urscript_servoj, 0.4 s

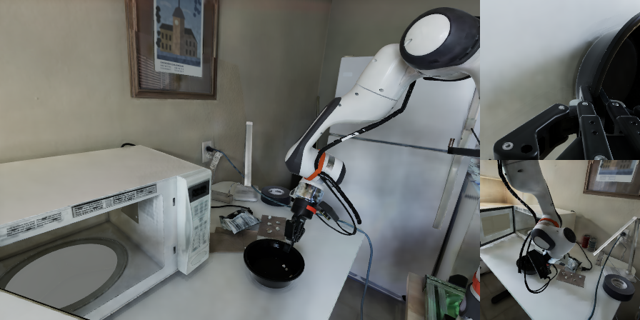R joints -33 25 12 -133 42 137 -57, 449 -63 45, 2 57 -82, 4 82 57, 10. Camera 197 563 522, 58 -77 -27, -79 -61 6
servoj([-0.5845, 0.4292, 0.2161, -2.3265, 0.7409, 2.3934, -0.9946])
rq_move(226)

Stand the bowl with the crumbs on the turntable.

servoj([-0.5662, 0.3126, 0.2507, -2.3815, 0.7524, 2.3641, -0.9251])
rq_move(255)
